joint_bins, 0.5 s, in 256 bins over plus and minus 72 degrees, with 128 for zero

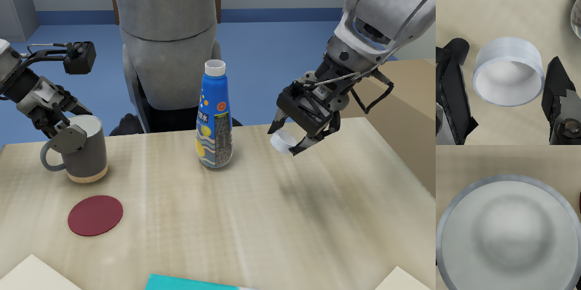R joints -40 -19 9 -117 -52 -34 21, 253 -139 98, -1 64 -77, 100 2 0, 88. L joints 68 -41 -62 -105 20 -19 -77, 337 207 127, 0 -46 -89, -70 -63 32, 41. Camera 797 45 478, -79 8 -61, 9 100 2

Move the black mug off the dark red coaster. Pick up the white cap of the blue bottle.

125 129 128 128 124 130 124 106 125 128 128 131 114 121 134 0
